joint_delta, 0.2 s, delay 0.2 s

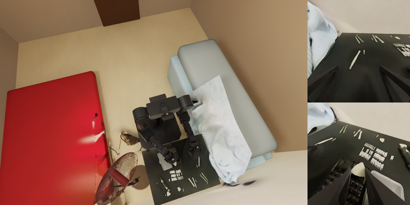R joints -6 1 24 -101 -6 3 49, 442 -10 63, 74 40 -54, 46 -89 -3, 34. L joints -5 -5 0 104 5 0 -31, 440 224 53, 93 -1 -37, -1 -100 -1, 99. Camera 384 -202 1591, -37 11 -92, 30 96 0

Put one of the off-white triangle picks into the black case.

R508500503499506499492497
